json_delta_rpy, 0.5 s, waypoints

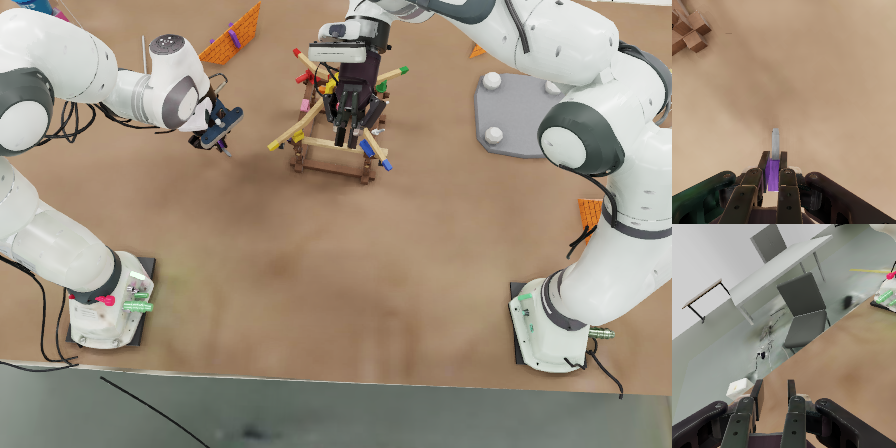R 230 -13 354, -88 13 -45, 35 82 -46, 27. L 362 309 71, -8 -11 -99, -78 63 -1, 13. Camera -262 -6 1205, 35 0 -94, 5 -100 2

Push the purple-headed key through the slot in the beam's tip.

{"right": {"position": {"x": -0.3, "y": 0.2, "z": -0.3}, "rotation": {"roll": 0.1, "pitch": -0.1, "yaw": 0.2}, "grip": 0.32}, "left": {"position": {"x": -1.4, "y": 1.3, "z": 6.0}, "rotation": {"roll": 0.7, "pitch": 0.3, "yaw": 0.1}, "grip": 0.00}}
